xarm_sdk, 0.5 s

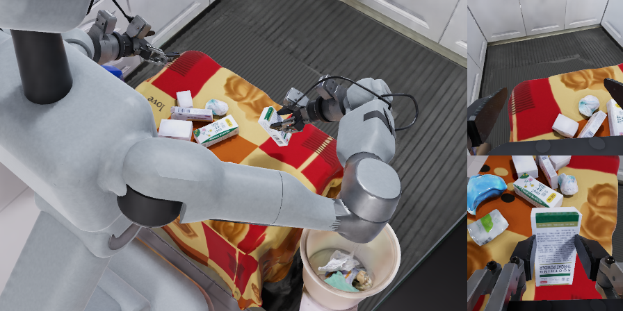R 470 -121 668, -14 67 -73, 97 25 5, 45. L 425 210 769, 81 -13 -57, -15 -99 1, 100. Camera -207 -530 1810, 39 32 -86, 63 -78 0
right.set_servo_cartesian([469.9, -120.7, 668.3, 175.9, -42.8, 107.6])
right.set_gripper_position(380)
left.set_servo_cartesian([424.8, 210.3, 768.5, 178.9, -55.1, -7.5])
left.set_gripper_position(849)

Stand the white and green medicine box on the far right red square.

right.set_servo_cartesian([499.4, -147.9, 661.5, 172.2, -59.2, 96.4])
right.set_gripper_position(358)
left.set_gripper_position(850)
